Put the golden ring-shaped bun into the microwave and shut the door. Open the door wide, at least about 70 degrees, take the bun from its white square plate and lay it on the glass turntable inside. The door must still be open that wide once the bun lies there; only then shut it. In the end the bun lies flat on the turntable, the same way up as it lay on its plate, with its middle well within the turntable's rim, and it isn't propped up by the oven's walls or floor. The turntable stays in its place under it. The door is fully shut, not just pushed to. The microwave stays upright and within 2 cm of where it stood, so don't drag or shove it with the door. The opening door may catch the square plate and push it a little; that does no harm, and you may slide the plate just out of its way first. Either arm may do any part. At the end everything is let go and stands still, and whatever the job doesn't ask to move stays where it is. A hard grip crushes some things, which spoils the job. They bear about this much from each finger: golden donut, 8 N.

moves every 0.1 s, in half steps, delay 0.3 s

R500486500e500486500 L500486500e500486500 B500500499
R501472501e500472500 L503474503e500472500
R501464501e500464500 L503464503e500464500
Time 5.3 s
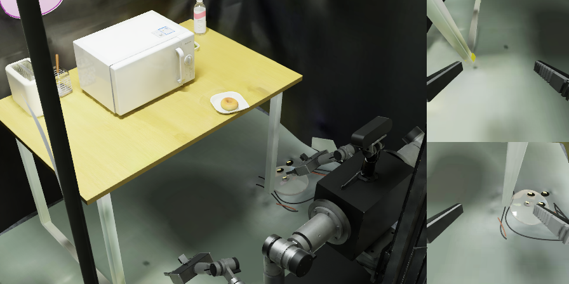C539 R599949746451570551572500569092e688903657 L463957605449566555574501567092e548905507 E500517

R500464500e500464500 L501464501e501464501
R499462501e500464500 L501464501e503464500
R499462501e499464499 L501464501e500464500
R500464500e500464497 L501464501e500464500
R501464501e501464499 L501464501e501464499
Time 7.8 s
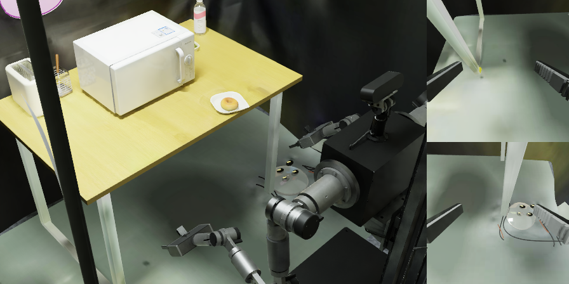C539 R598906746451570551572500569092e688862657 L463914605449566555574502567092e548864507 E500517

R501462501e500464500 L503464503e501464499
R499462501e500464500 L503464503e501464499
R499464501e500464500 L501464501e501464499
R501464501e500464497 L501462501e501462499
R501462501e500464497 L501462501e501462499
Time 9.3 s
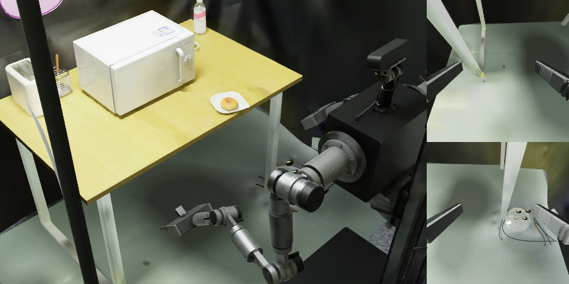C539 R598881746451570551572500569092e688836657 L463889605449566555574502567092e548838507 E500517

R499464501e499464499 L503464503e503464500
R499464501e500462500 L501462501e500462500
R501474501e500476500 L501476501e500476500
R501488501e501490499 L501490501e500490500
Re500498500 Le500498500
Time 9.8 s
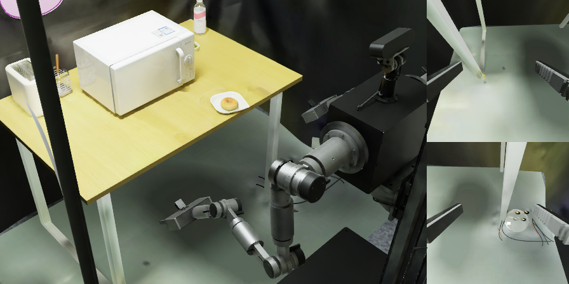C539 R599872746451570551572500569092e688828657 L463879605449566555574502567092e548830507 E500517

Re500498500 Le500498500
Re501498499 Le500498500
Re501498499 Le500498500
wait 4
E460624
E460624
E484582
E499523
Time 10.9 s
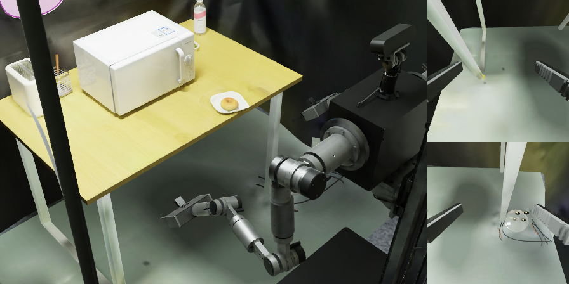C539 R598870746451570551572500569092e688826657 L463878605449566555574501568092e548828507 E498522

hold
hold
R503492492500496500500 L513488506502504501500
R507486486501494503500 L526478515502506501500
R513478477501490503500 L546464529504510501495
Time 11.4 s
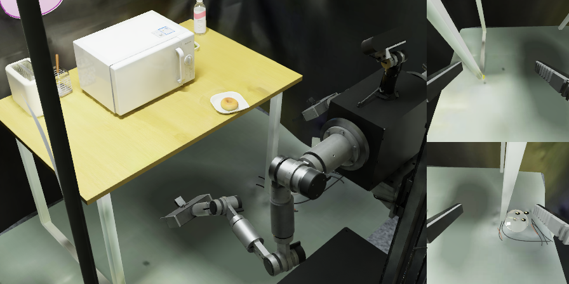C539 R598870746451570551572500569092e688826657 L463878605449566555574501568092e548828507 E492542

R516474470501488503500 L560452539506514502495
R522464462502486504500 L577442546508518503492
R525460454504482505500 L587436553508520503494
R529452447503478507500 L591432555508520503491
R533448442503476507500 L591430555508520503493
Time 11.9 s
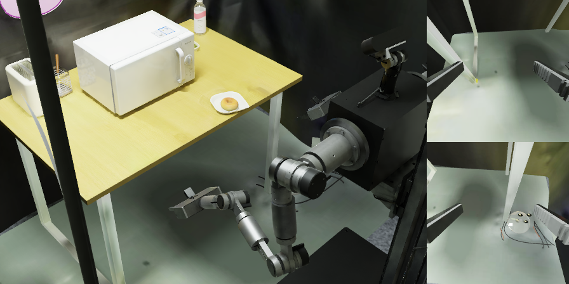C539 R601864739444568547565501576092e697826656 L476867614454562564581499559087e551828507 E492542

R533446442503476507500 L591430555508520503491
R534446441503476507500 L589428557509520501493
R534444441503476507500 L589428557510520502491
R534446441503476507500 L591430555509520504494
R534444441503474507500 L591428555508520503492
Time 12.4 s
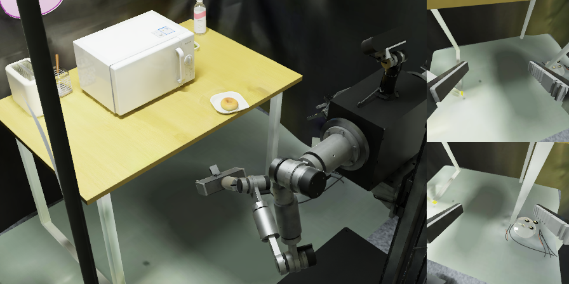C539 R608851725432563537549502587092e714823654 L498851628465557574590497544076e555829509 E492542

R532444440503474507500 L589426557508520503493
R532446440503476507500 L588426559509520504491
R534446441501476506500 L591428558509522504493
R534446441501476506500 L592428557509522504491
R533446442503476507500 L589426557510520502493
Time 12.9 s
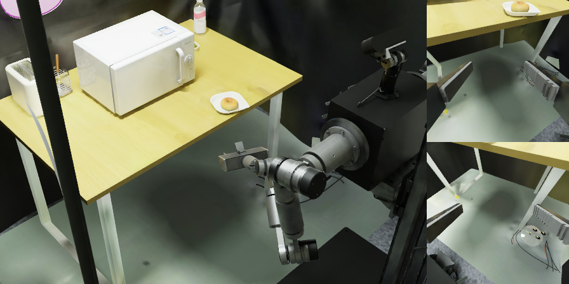C539 R618835708420557519525502597092e733815654 L525831644480549585597497525063e558828520 E492542

R529452447503478507500 L589426557510520502491
R526456452501480506500 L588428556508520503493
R520464460502484504500 L576436548508518503493
R517472468502488504500 L566444541508514503495e526480550
R513480477501492503500 L546462529503510502495e531484536
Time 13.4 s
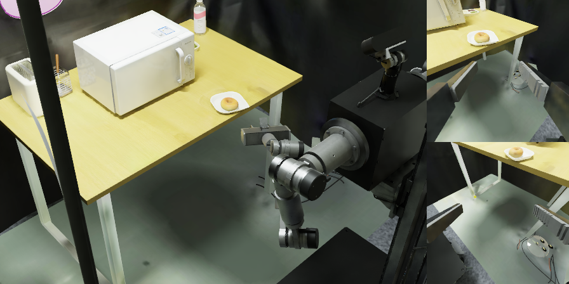C539 R626822693414552503504501600092e745807652 L548812659495541591600499506051e560826534 E492542

R510484482499494502500 L531474519503508499500
R504490491 L515486510
R501496498 L505496503
hold
hold
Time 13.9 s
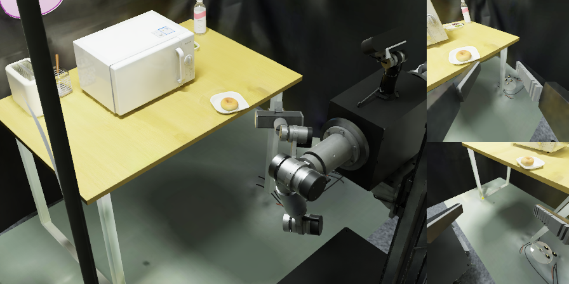C539 R629817688413550497497500600092e749804651 L559803666503538593600500497046e564823543 E492542

B505498502
B509496505
B514494506
B517493508
B517493508
B517493508
B517493509
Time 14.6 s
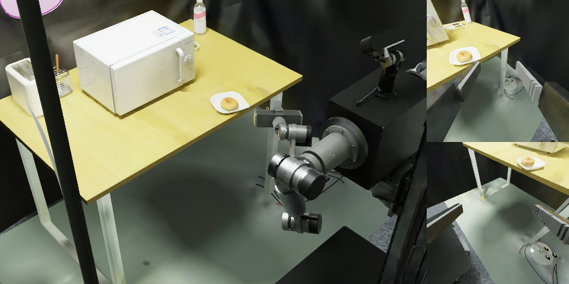C539 R627817690413550496496500600092e747804655 L558803668502538593600500497046e563823545 E492542

B517493509
B517492509
B517492508
B517492508
B517493508
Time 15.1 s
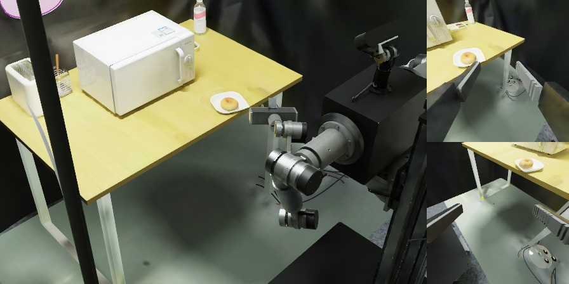C539 R622817695413550494494500600092e743804662 L553803671501538593600500499046e561823549 E492542

B517493508
B517493509
B517493509
B517492509
B517492508
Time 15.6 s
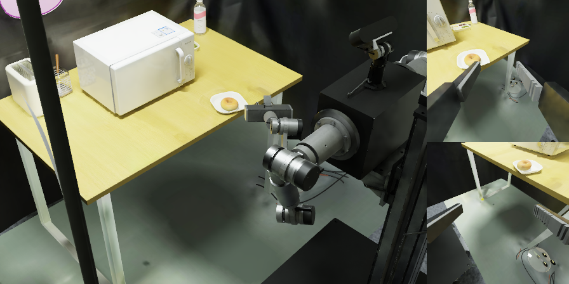C539 R617817701414550492491500600092e738804671 L548803676498538593600500502046e559823554 E492542

B517492508
B517493508
B517493508
B517493509
B517493509
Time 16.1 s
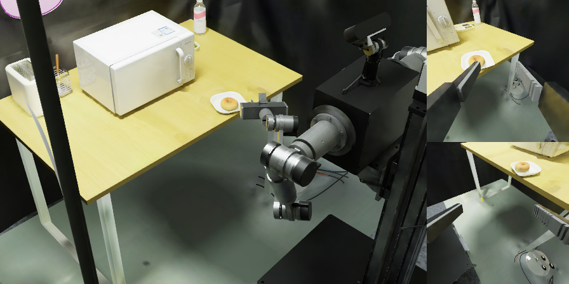C539 R611817706414550491489500599092e734804679 L544803680496538593600500504046e557823558 E492542

B517493509
B517493509
B517492508
B517492508
B517492508
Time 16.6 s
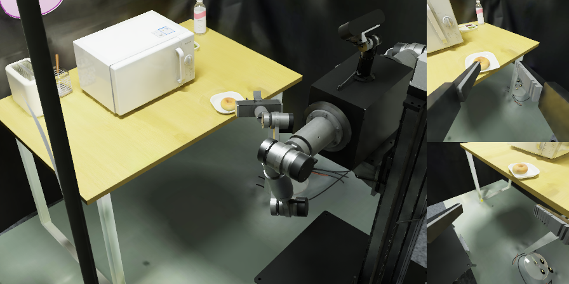C539 R606817711414550489487500599092e729804686 L539803683494538592600500506046e555823562 E492542

B517493508
B517493508
B517493509
B517493509
B517492509
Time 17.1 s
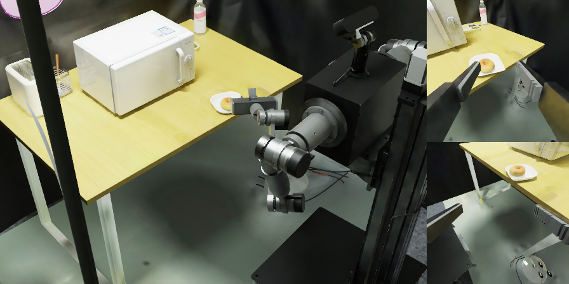C539 R601817716414550487485500599092e724804694 L534803687493538592600500508046e552823566 E492542

B517492509
B517492508
B517493508
B517493508
B517493508
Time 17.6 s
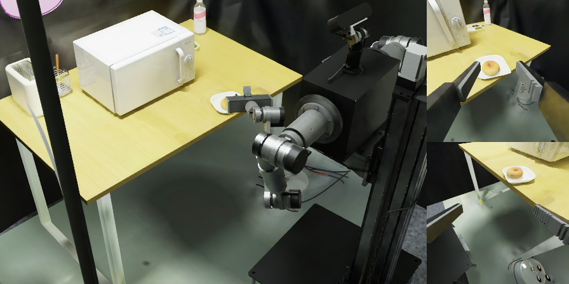C539 R595817721415550485483500599092e719804702 L529803690490538592599500510046e550823570 E492542

B517493508
B517492509
B517492509
B517492509
B517493509
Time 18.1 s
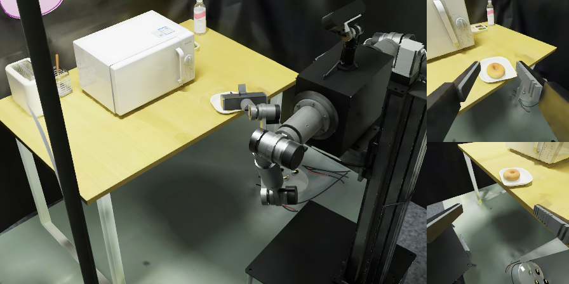C539 R589817726415550483481500598092e714804709 L524803694489538592599500512046e548823573 E492542

B517493508
B517493508
B517493508
B517492508
B517492509
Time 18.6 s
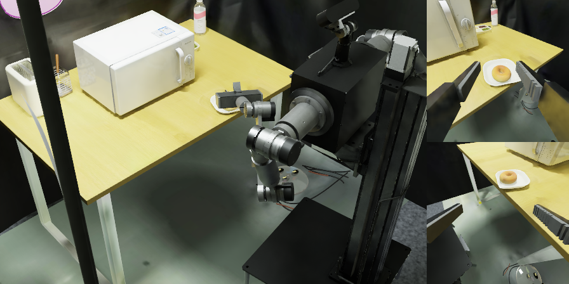C539 R584817730415550482479500598092e709804716 L520803697487538592599500514046e546823577 E492542

B517492509
B517493509
B517493508
B517493508
B516493508
